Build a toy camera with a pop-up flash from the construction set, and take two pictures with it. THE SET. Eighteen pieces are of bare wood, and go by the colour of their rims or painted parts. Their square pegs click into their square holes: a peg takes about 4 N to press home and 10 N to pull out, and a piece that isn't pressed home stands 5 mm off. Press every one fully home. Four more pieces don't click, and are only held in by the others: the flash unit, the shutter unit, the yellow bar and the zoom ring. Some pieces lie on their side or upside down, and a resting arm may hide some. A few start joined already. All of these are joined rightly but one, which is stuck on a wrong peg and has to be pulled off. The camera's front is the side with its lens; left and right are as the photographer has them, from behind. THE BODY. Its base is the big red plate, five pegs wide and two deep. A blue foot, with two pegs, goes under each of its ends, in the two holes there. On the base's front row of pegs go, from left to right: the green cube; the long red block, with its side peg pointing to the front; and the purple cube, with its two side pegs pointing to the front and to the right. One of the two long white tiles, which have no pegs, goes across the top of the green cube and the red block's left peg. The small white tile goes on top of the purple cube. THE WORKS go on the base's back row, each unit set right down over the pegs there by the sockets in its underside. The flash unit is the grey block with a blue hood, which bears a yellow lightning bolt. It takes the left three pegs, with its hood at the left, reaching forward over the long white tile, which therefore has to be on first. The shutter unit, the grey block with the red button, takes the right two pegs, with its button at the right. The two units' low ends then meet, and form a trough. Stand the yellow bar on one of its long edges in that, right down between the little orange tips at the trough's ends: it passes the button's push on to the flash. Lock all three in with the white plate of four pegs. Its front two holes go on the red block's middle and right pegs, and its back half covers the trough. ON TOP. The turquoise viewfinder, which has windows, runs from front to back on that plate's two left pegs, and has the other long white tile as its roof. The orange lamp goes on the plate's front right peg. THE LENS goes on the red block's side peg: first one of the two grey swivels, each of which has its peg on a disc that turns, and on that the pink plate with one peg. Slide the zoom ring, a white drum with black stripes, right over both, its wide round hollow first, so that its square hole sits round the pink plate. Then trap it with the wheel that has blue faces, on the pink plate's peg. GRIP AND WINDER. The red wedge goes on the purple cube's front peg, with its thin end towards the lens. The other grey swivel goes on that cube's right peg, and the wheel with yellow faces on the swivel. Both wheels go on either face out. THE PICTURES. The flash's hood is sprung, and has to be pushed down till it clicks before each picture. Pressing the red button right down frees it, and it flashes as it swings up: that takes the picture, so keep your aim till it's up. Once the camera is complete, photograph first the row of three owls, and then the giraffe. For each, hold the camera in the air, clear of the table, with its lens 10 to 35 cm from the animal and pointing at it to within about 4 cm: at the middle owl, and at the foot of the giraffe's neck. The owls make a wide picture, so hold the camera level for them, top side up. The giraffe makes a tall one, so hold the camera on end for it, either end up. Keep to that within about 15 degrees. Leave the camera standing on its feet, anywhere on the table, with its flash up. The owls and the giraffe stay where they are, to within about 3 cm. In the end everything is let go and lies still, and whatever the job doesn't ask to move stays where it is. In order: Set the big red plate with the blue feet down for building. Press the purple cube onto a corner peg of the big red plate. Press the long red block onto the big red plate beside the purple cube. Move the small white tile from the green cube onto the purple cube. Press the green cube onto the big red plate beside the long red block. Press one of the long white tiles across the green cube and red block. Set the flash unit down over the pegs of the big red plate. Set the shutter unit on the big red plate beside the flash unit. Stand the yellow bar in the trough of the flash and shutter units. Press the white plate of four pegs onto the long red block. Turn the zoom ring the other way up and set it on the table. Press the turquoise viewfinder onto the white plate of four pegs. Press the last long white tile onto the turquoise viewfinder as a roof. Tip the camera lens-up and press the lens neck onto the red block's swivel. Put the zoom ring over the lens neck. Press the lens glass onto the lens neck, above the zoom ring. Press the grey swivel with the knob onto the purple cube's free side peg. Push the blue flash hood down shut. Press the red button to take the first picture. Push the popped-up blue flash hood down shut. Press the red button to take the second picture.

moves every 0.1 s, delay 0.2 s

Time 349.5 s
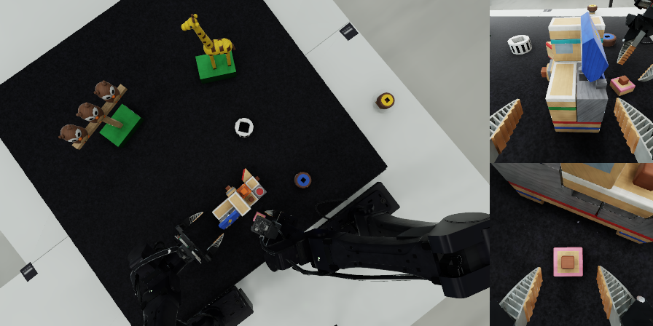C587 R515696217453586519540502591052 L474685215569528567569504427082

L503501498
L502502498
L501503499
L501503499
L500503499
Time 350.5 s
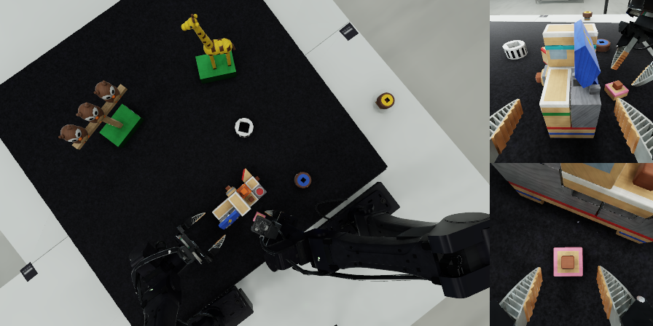C587 R515696217453586519540502591052 L476684215571525565567502426082

R497509500 L507508505
R493518501500501501500 L514516511500501501500
R492521501 L517521515
R491516501 L510518522502498503500
R488507500499500504500 L505512523504496504500
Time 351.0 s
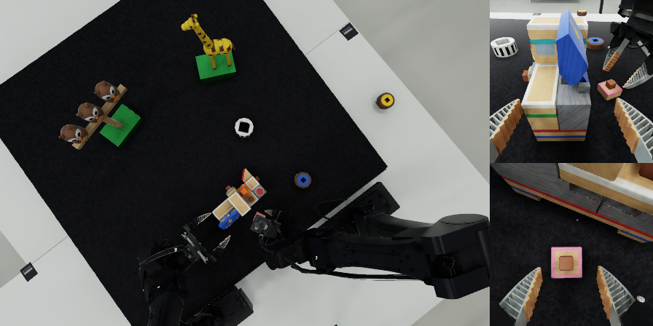C587 R516701218455587520541500591052 L481690214575525562564498423082

R488502499499500504500 L501504520504496504500
R492502498500499503500 L500501518504496504500
R494501498 L500501516504497503500
R496501498 L501503514503497503500
R497501498 L502504512502497502500
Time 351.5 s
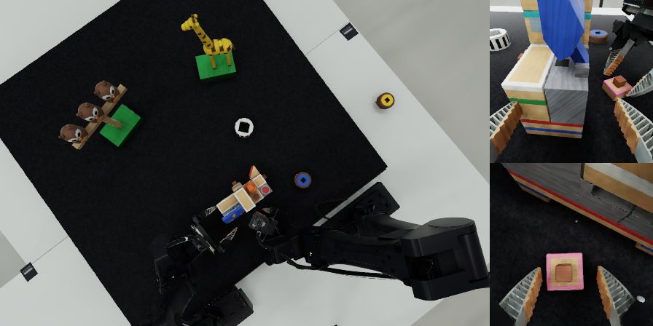C587 R514703218453586520542502591052 L484694219574526563565499424082

R497502498 L503503511502498502500
R498501499 L503503511502498501500
L503504510502498501500
L502502509502498501500
L501499508502498501500
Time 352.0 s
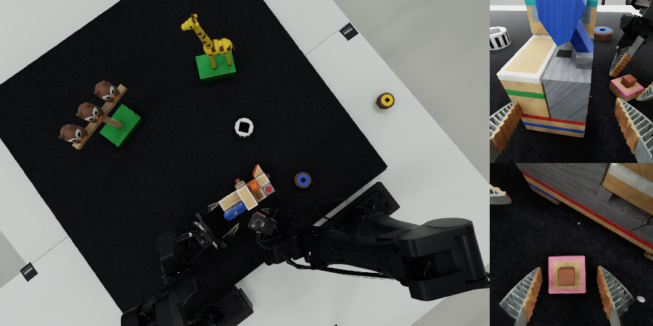C587 R513704218453586520542502591052 L485697221573526563566501425082

L500497507502498501500
L499497506
L499497505
L499497505
L499498505
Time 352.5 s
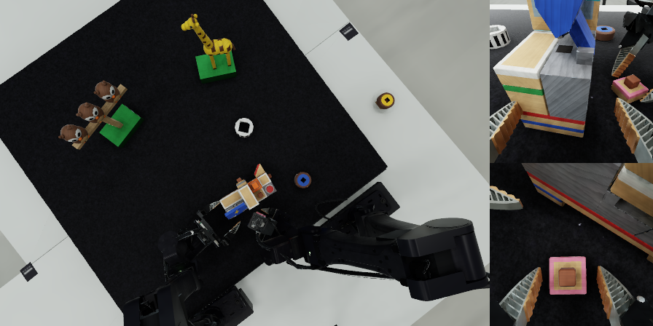C587 R513703218452586520541502591052 L486698222572526564566500425082

L499498503
L499499502
hold
hold
hold
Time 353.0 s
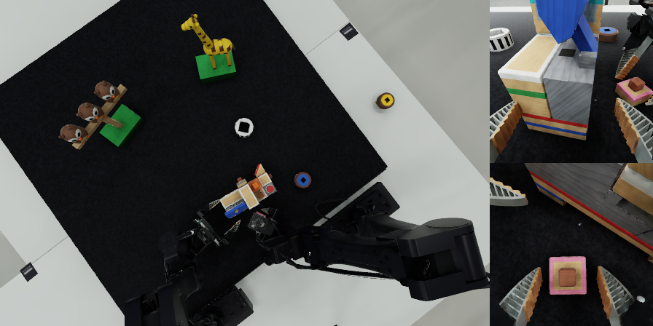C587 R513703218452586520541502591052 L486697223571526565567502426082

hold
R500500500500500500460 L495499496499500500508
R500500500500500500460 L490497492499500500508
R500500500500500500478 L489495495500506500500
R500500500500500500481 L490491500501512500500
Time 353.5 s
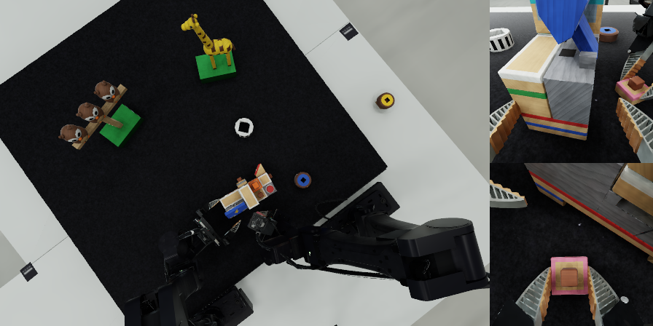C587 R513703218452586520541502591032 L486698223571526565567502426088

R500500500500500500480 L493491504501518499500
R500500500500500500480 L496493500499520498500
R503490495 L501497490496515496500
R506480490 L505500483495509494500
R509468485 L506501481495505494500
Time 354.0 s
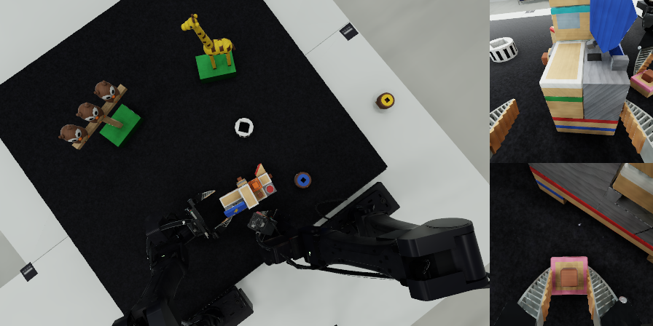C587 R513703218453586520541502591031 L480695229579527556555509417090

R508460482 L505501484495503494500
R517461491499503499490 L502498489497501495500
R528465500499504496490 L501497493498501495500
R536468508500505494490 L500496496499500496500
R536473518500505493490 L500497498
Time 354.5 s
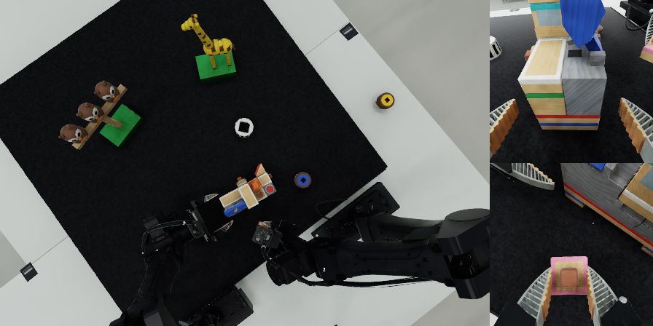C587 R516691212449584518539504592031 L481695225582527550550505414090

R534478526499505493490
R533482533499505492490
R524489522499502493490
R522492520498500494490
R522493523497499495490
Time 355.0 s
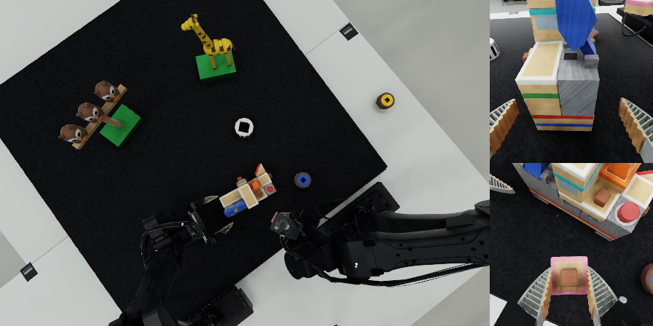C587 R527680222454586522548503588031 L482695224583525549550502414090

R523491532496501496490
R518492520496499498490
R518496516497496498490
R520496517497496500490
R524495526497498501490
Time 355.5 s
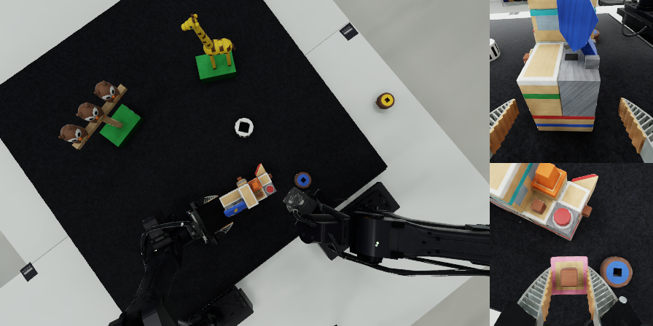C587 R534676234457587524555504584031 L482695224583525549550502414090

R518498515498496501490
R516501513500494501490
R516503515501494502490
R519502522502498504490
R513499517503496505490
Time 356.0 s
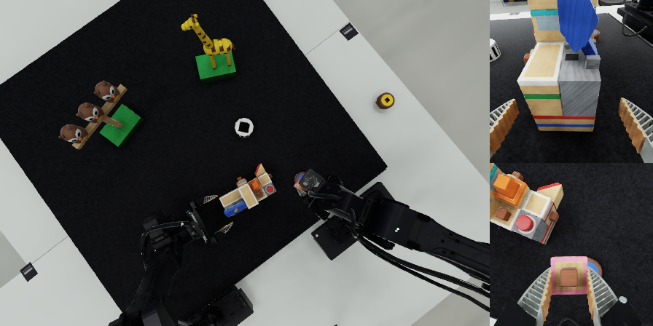C587 R542674246457586527559504581031 L481695225583525549550503414090

R496503507502493504490
R484506503502492504490
R479507503502494505490
R480507504502496505490
R482504505502497505490
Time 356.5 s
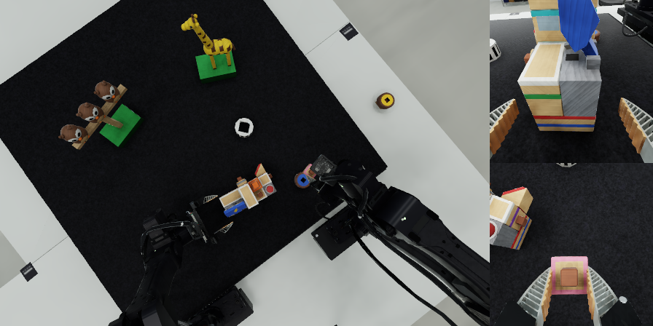C587 R547675254457584532561501579031 L481694225583525549550503414090

R484502506502498505490
R486501505501499505490
R486502504501499504490
R487502503501499504490
R489502502501500504490
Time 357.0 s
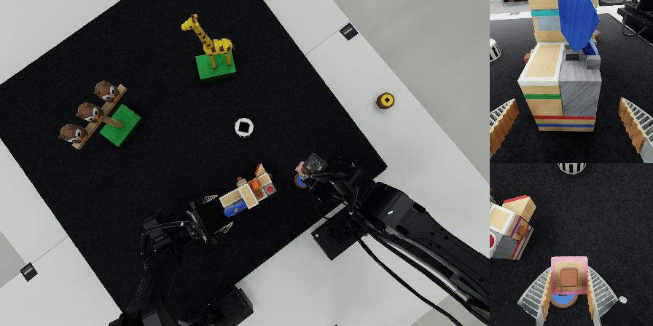C587 R543678256454583533559501581031 L481694225583525549550503414090

R492501501500500504490
R493500500500500503490
R494499500
R495500499
R495499499
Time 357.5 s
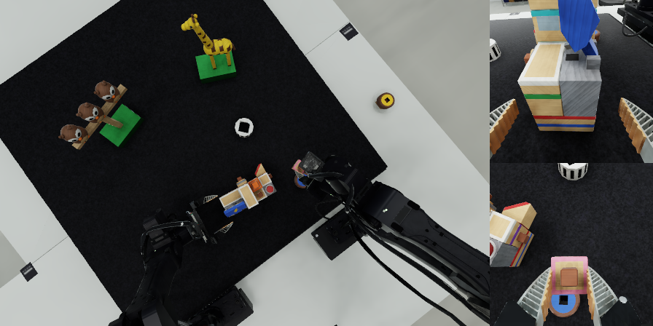C587 R541678257453582534559501581031 L481694225583525549550503414090

R495499499499500503490
R496499498
R497500498
R499501498
R499501498
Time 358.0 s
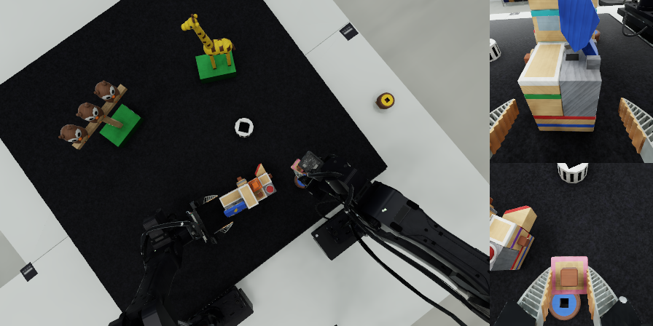C587 R540678257452581534560501580031 L481694225583525549550503414090

hold
hold
hold
hold
hold
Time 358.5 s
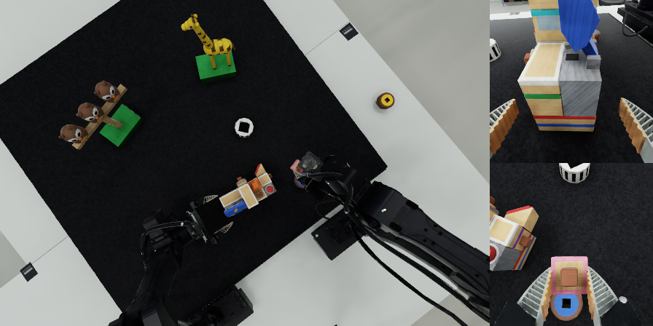C587 R540678257452581534559502580031 L481695225583525549550503414090

L504502505500502500500
L508504510500503500500
L514505512499503500500
L518505510
L517504508
L512504504
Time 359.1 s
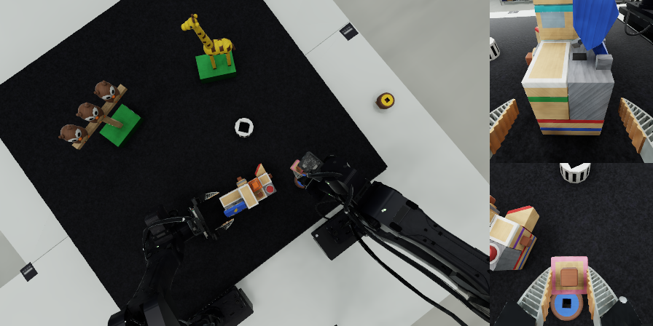C587 R540678257452581533559502580031 L483696227584525548549502413090

L510503504
L510502504
L512503503
L512504502
L512504502
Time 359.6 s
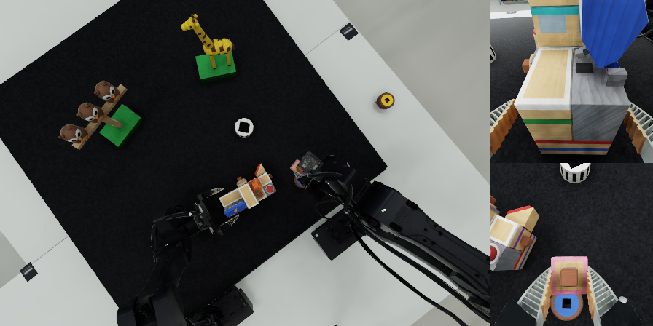C587 R540678257452581533559502580031 L486696230584526548549502413090

L510502502
L508502500
L506501499
L505502497
L505502497
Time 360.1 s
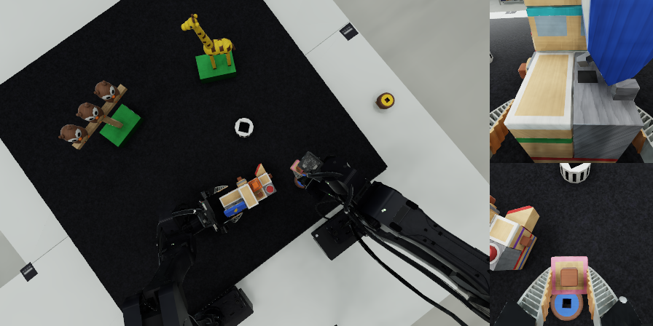C587 R540678257452581533559502580031 L489697232584525548549502413090

L506503496
L505502497
L503501498
hold
hold
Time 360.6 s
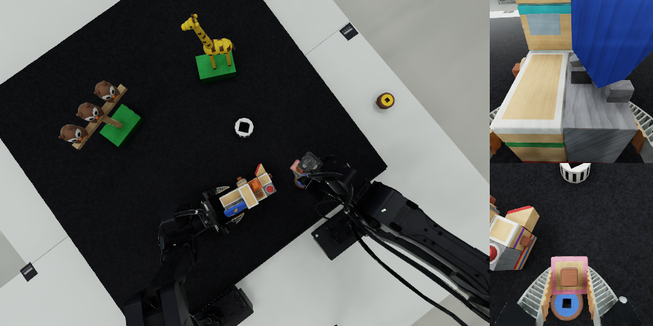C587 R540678257452581533559502580031 L490697231584526547549501413090

hold
L500500500501501501460
L500500500501501501460
L500500500500501500470
L500500500501501501479
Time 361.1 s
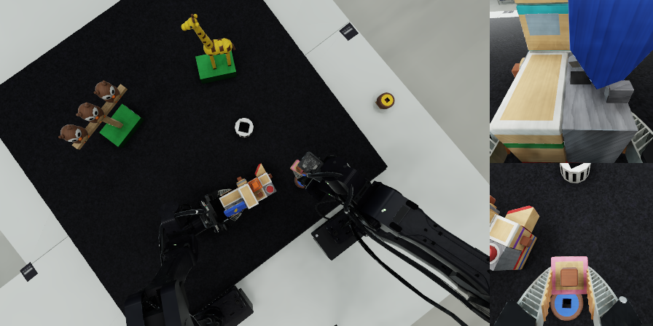C587 R540678257452581533559502580031 L490697231584526547549501413067

L500500500501500501479
L500500500501500501479
hold
hold
hold
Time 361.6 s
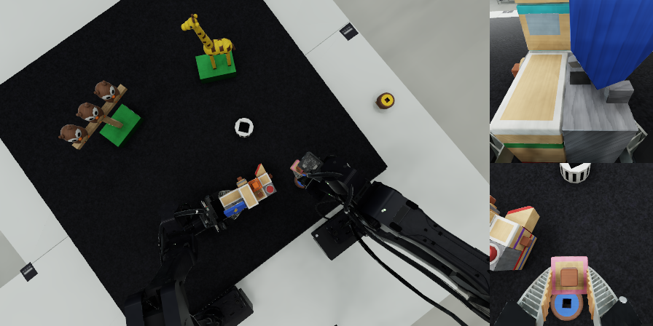C587 R540678257452581533559502580031 L490697231584526547548501413063

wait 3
L500490500
L500480500
L500474500
L500470500
L501466501502502497490
L502462502504503495490
L503464503505504494490
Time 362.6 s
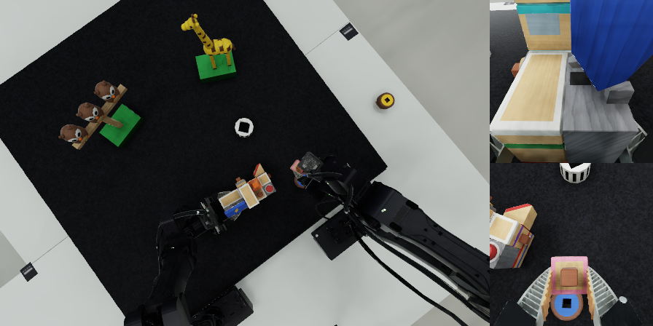C587 R540678257452581533559502580031 L489695230581532548551500414063

L502467505507504494490
L503467509514505499490
L503463512521505505490
L503461514528506510490
L504462513531507512490
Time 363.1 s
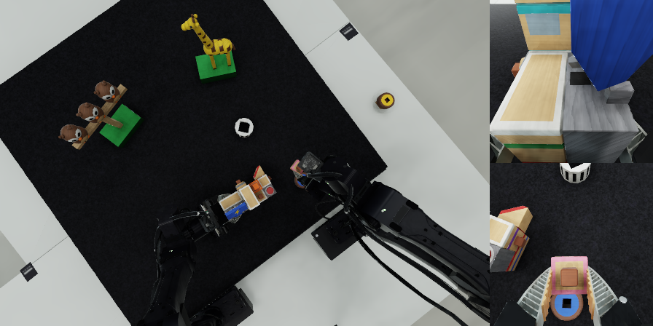C587 R540678257452581533559502580031 L490693229580536548551499414063

L504468512531507513490
L504472512531507514490
L503471514532506515490
L503469516533506515490
L501469517533505516490
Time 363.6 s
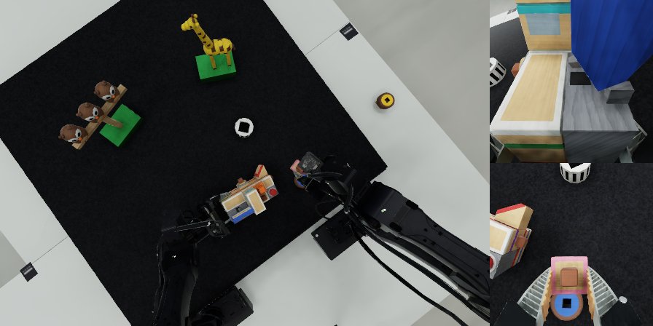C587 R540678257452581533559502580031 L490690230575540552544529415063

L500470518533504517490
L498471519533503518490
L497472520533502518490
L495472520533501519490
L494472521533500519490
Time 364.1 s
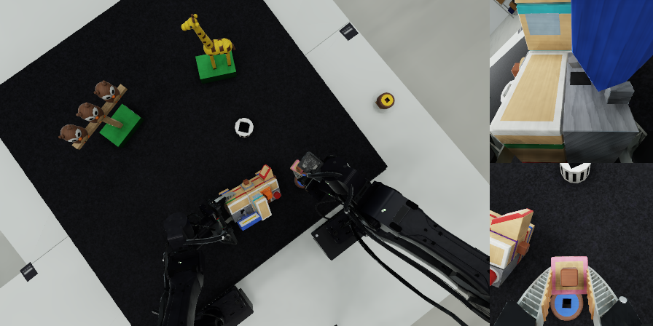C587 R540678257452581533559502580031 L492688231571541558528559424063

L493471521532499520490
L493470521532498520490
L492469521532497519490
L492468520532497519490
L492467520533497519490
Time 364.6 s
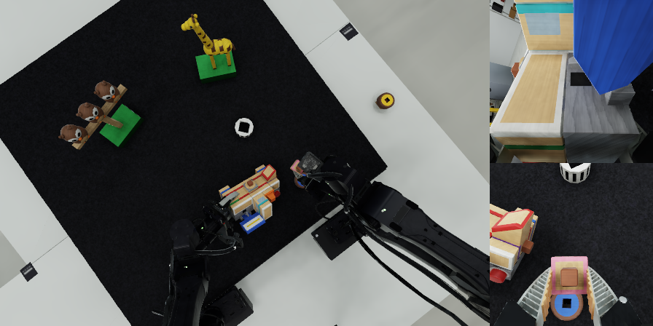C587 R540678257452581533559502580031 L492686233564540566508582443062

L492466520533497519490
R490489500498501502490 L492469519531497516490
R480478499495503503490 L492471518530497514490
R476471500494504504490 L494472518527497510490
R468470501493507505490 L496486517522498506490
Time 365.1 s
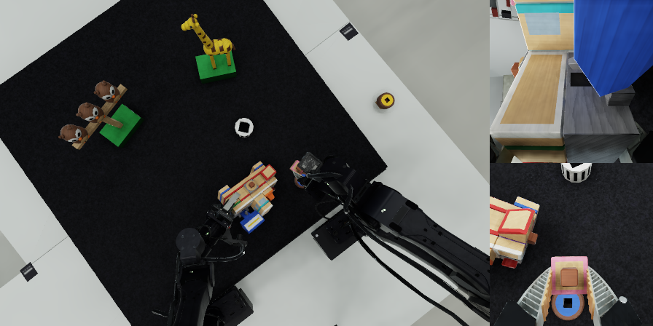C587 R539678256451581532559503581031 L491686234554538575486592464062

R465476499491508506490 L497500516518498502490
R466483498491509505490 L496507514514498499490
R463486497490510505490 L497505510509498498490
R462487497491510506490 L496502506504497497490
R462486498493510507490 L496502504501497497490
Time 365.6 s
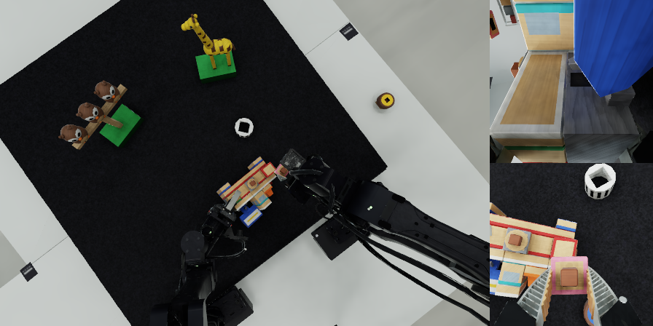C587 R526671253450583524561514578031 L491689237553528580476596483062

R466489499495509507490 L496503504500497497490
R470492500496508506490 L496503504499497497490
R474493501497507506490 L496504504499497497490
R477493502498507506490 L496504503498497497490
R482491504499505505490 L496504503498497497490
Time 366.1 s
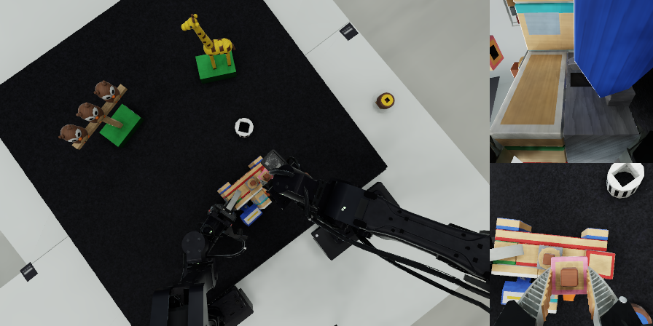C587 R515672250450585519566523571031 L491690237553525581477596486062

R484492504500504505490 L496504503498497498490
R485494504501504504490 L496504503498497498490
R486496503501503504490 L495504503498497498490
R486498503501503504490 L496504503498497498490
R487499504501503504490 L496503503498497498490
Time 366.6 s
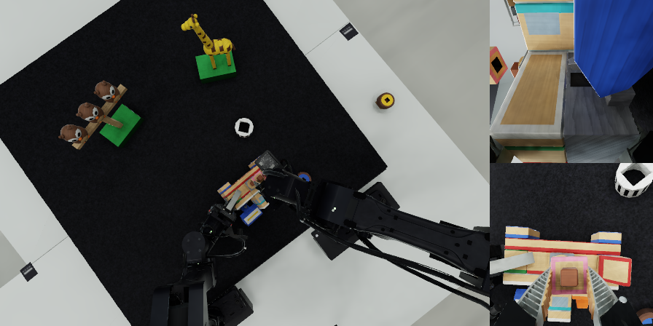C587 R511673248449584518568527568031 L491690237553524581477596486062

R489500503501502503490 L497503503498497498490
R492499504501502502490 L496502503498497499490
R494499504 L496502503498497499490
R495499504 L496502503498498499490
R495498504 L497502502
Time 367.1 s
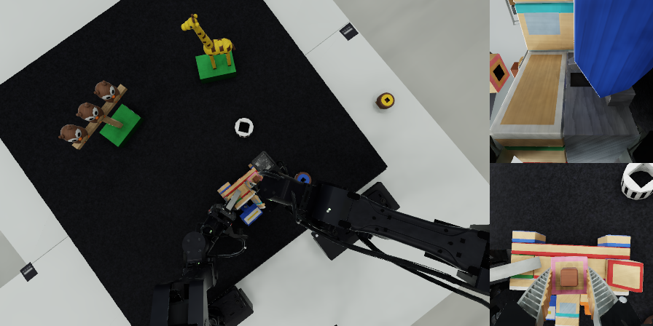C587 R509673248448583518568528567031 L491690237553524581478597486062

R496498504 L498502501
R496498503 L498502500
R497497503 L499502500
R497497502 L499502500
R498497501 L499502500
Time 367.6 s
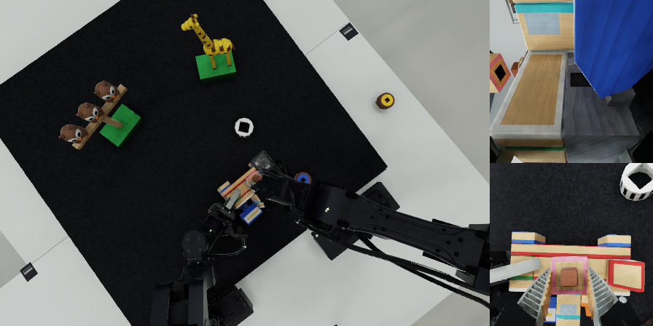C587 R508673249448583519569528567031 L491690238553524581479597485062

R498497501 L499502500
R498497501
R499498500
hold
hold
hold
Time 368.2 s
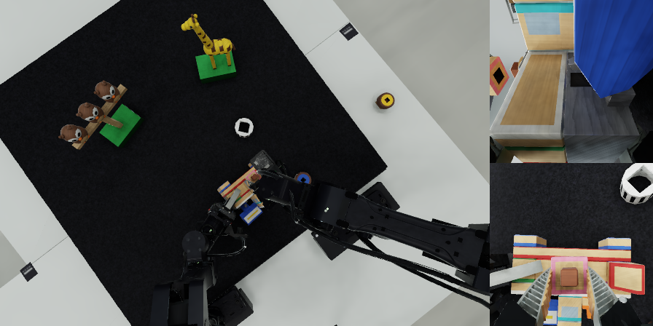C587 R508673249447582520569528566031 L491690238553524581480597485062

R502502497503503501490
R503503495505506501490
R505505495505508502490
R507507498504507501490
R506507502502506500490
R503508502502504500490
R503511501
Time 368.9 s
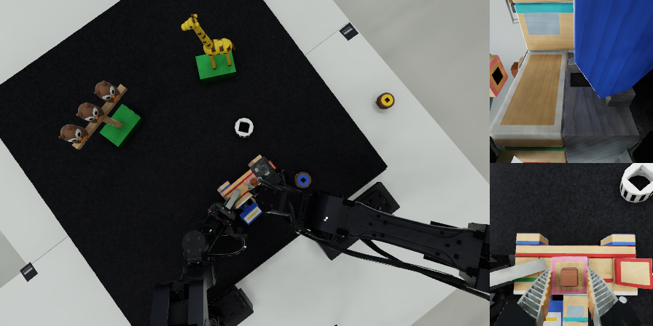C587 R507673247447581526572526565031 L491690238553524582480597485062

R504512499
R506512500
R506510500
R506510500
R506510499
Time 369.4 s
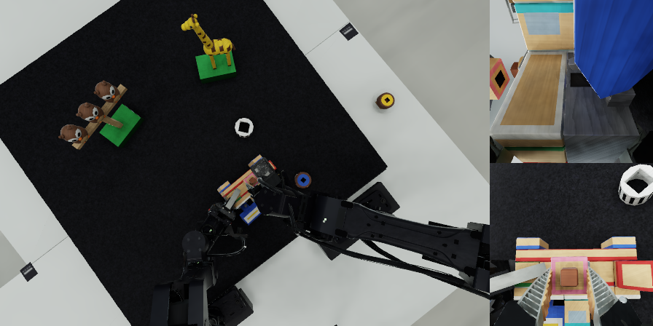C587 R506674247446579528573527563031 L491690238553524582480597485062

R507510499
R506508499
R503505500
R501502500
hold
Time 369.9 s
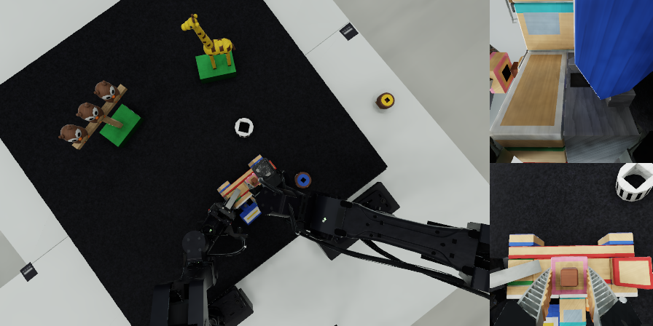C587 R508676247447580529573526563031 L491690238552524582479597485062

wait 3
R500502500
R500504501500500499490
R500505501500500498490
R500505501
R500502501
R501502501
